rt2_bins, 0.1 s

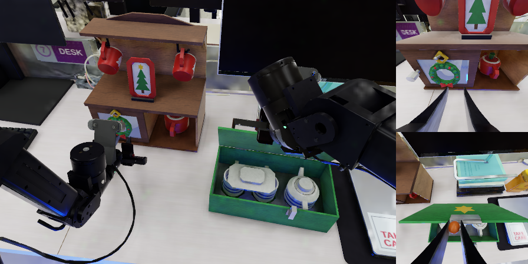R 358 -114 236, 71 -5 -71, -7 -100 -1, 18. L 433 247 73, 97 -3 -25, -3 -100 0, 31. Camera -17 -6 607, 68 8 -72, 12 -99 0

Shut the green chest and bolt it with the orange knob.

0 125 128 126 128 129 128 241 128 133 129 128 127 129 164
